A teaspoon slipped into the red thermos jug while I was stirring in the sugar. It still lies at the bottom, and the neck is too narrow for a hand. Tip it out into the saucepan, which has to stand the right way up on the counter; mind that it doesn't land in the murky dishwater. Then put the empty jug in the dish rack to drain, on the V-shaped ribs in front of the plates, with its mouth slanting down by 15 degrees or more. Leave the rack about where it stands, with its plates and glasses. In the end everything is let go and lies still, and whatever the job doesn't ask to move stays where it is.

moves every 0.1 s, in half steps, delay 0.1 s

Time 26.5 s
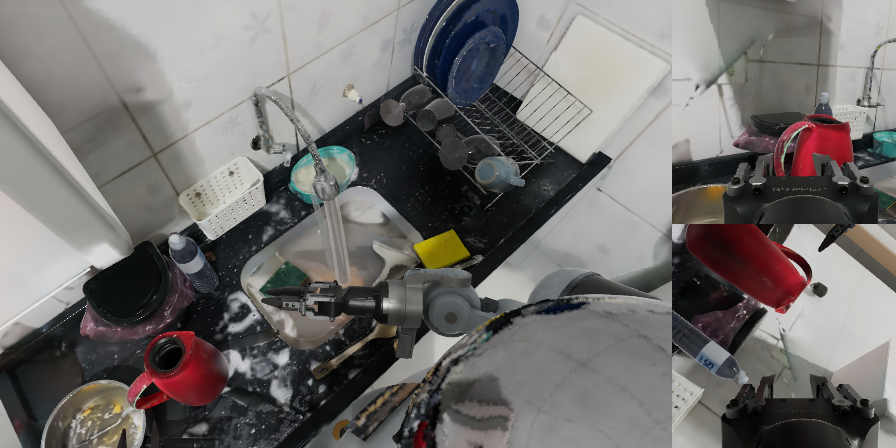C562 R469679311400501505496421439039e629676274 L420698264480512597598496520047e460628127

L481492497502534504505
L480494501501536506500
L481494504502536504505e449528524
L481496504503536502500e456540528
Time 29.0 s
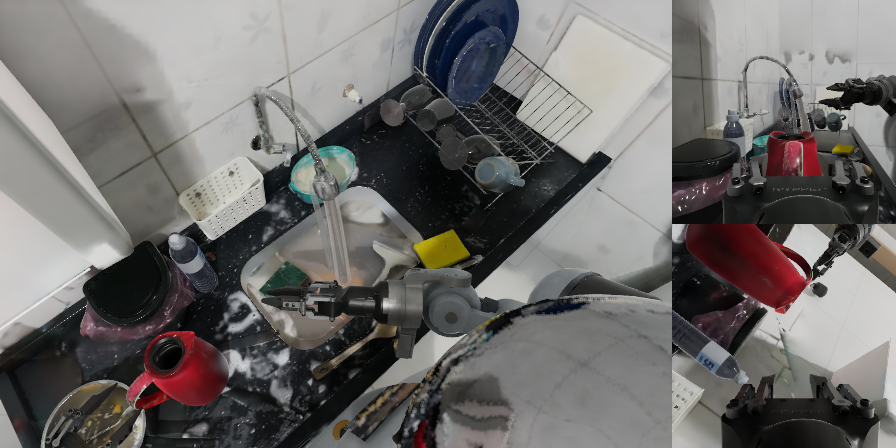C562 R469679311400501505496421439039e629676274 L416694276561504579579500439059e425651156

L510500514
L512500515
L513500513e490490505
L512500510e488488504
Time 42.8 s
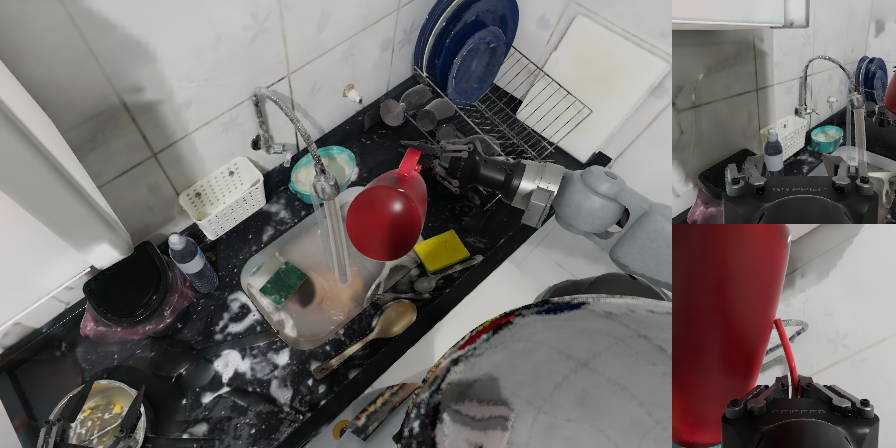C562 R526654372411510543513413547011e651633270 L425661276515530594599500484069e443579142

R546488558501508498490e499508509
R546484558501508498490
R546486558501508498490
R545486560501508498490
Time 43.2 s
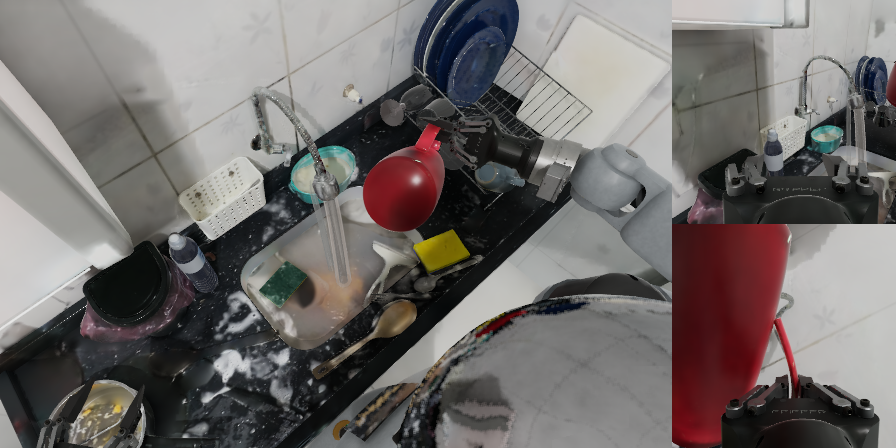C562 R535652383413512548513412546011e651634272 L425661276515530594599500484069e443579141

R544486557498508499490
R545486560498508499490
R547488561501508498490
R548490559501508498490
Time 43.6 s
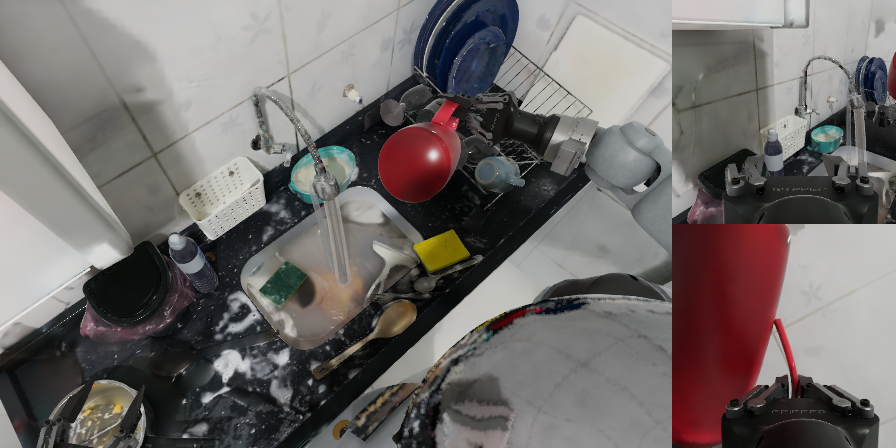C562 R544650394417514553514412546011e652633276 L425661276515530594599500484069e443579141

R548490559498508499490
R547492561498508499490
R547494561500508500490e498508525
R548500559497508501490e498510525
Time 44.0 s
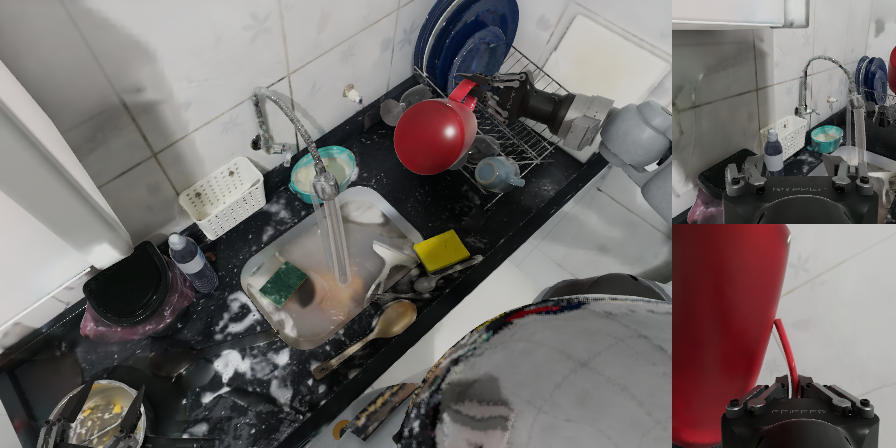C562 R553650406420516558515412546011e652633281 L425661276515530594599500484069e443579141

R549502560497508501490
R549504557497508501490
R547506556497508501490 Le503508495
R547510556496508500490 Le503508495
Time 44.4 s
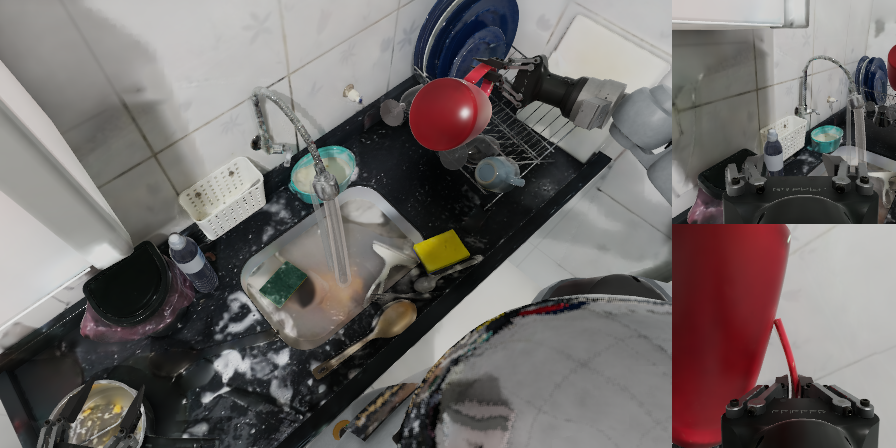C562 R562651417424518562517413547011e652634286 L425661276515530594599500484069e443579141

R545514555494506501490
R546518554494506501490
R546522554494506501490
R546522551494506501490
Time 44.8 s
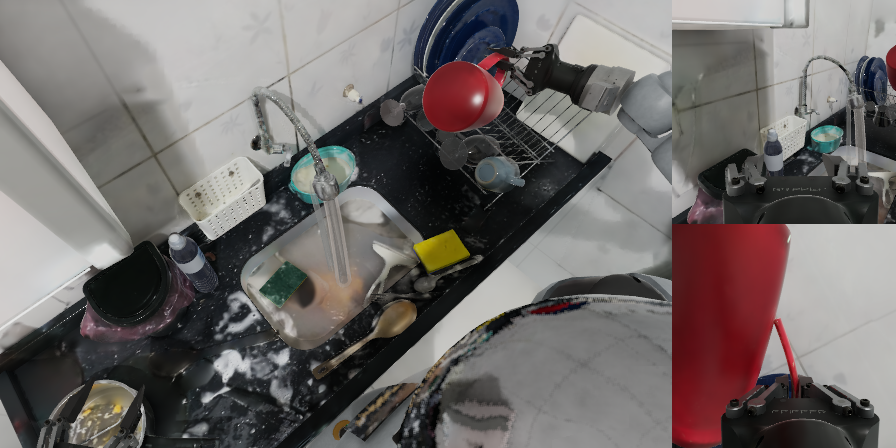C562 R571655428427522565519415550011e651632292 L425661276515530594599500484069e444580141

R545522553494508501490
R546522554494508501490
R544520550494506501490
R544522550494506501490
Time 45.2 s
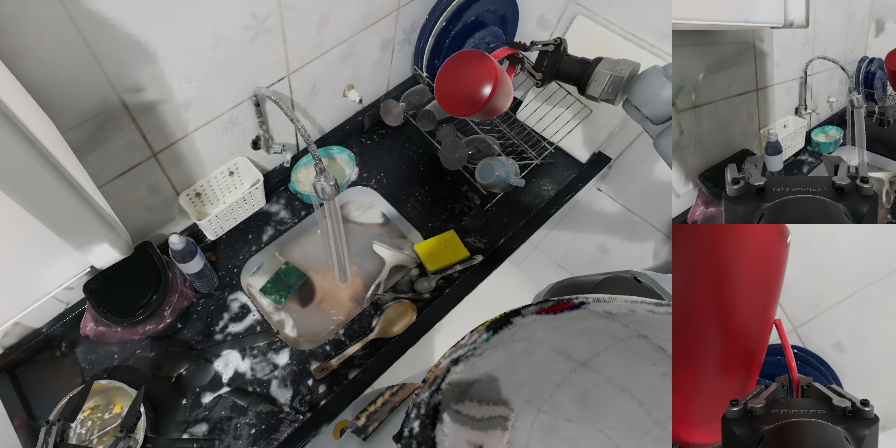C562 R580661438431525568522418553011e651631299 L425661276515530594599500484069e444580141

R543522551494506501490e491504537
R541520548496506502490e490506534
R527506532
R522504526499504502490
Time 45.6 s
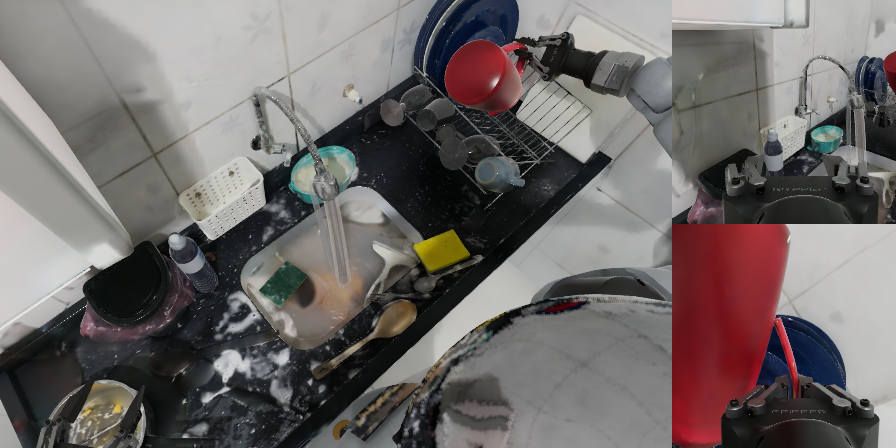C562 R588666446434527570524420555011e649631306 L425661276515530594599500484069e444580141

R520504525
R520506525497502501490
R518504521
R513500518499502502490
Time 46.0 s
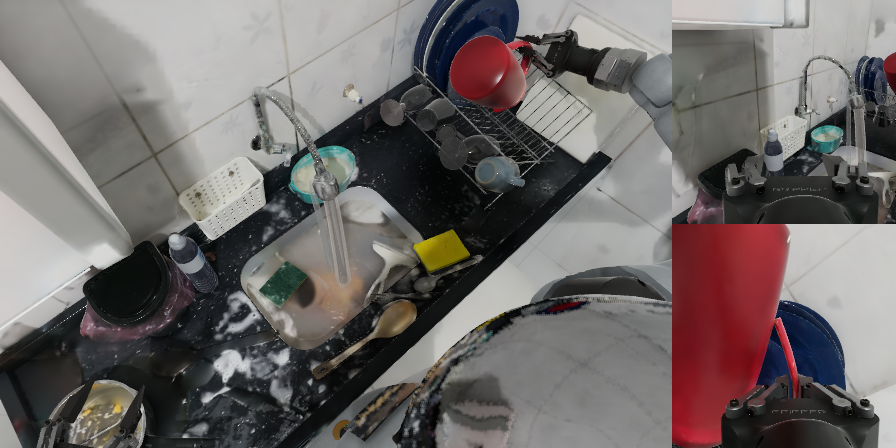C562 R592668451435529570525421556011e648630309 L425661276515530594599500484069e444580141

R510500514
R509500513
R507498512501502503490
R507496512e497508505
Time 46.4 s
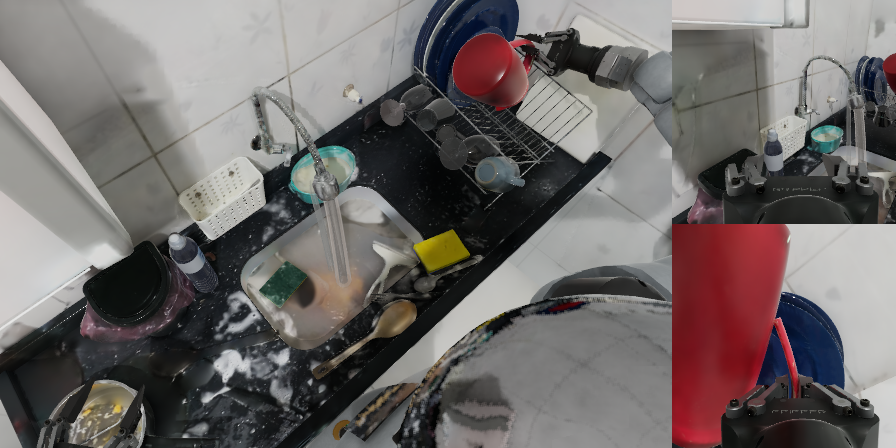C562 R594670453436530571526422556011e647630312 L425661276515530594599500484069e444580141

R505496510
R508496510
R504496505
R500492504
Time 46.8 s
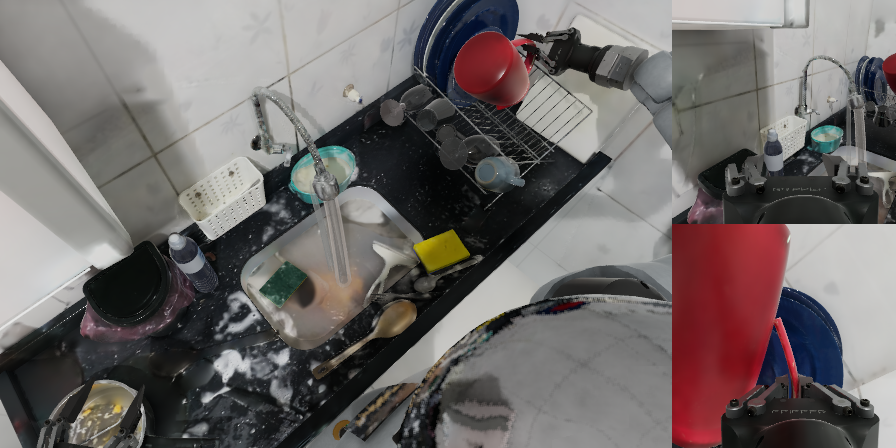C562 R595670454437530571527422556011e647631312 L425661276515530594599500484069e444580141

R498492503
R499492502
R499492502
R499492502
R501494503
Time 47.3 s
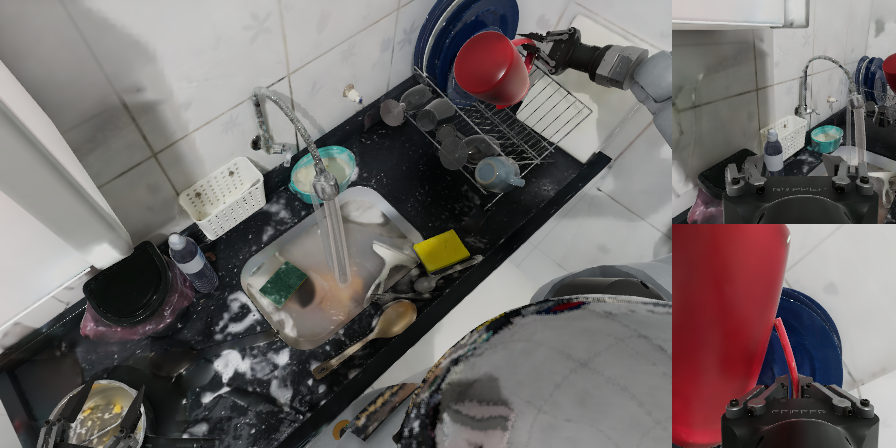C562 R595670455436529571527422556011e647630313 L425661276515530594599500484069e444580141

R499496502
hold
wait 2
R503520499506498494490
R505538496513496491490
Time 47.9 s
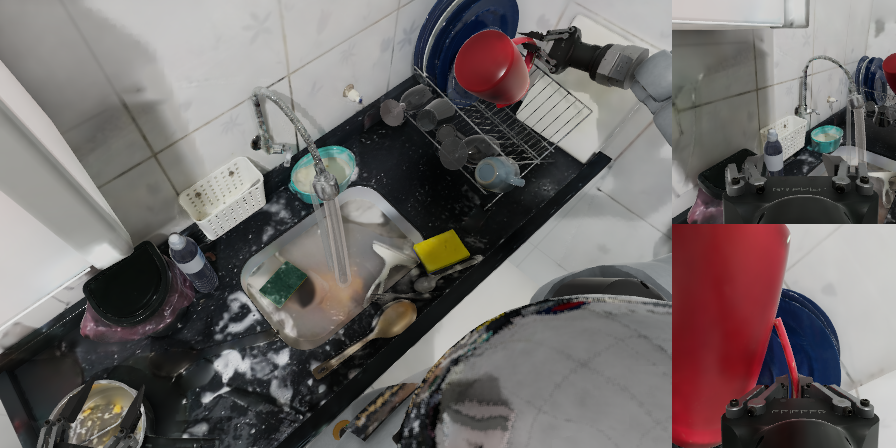C562 R595670455436528572527421555011e647630313 L425661276515530594599500484069e444580141

R506538494506496494490
R505532496503498495490
R503526499508498495490
R503532495506496494490e496516502
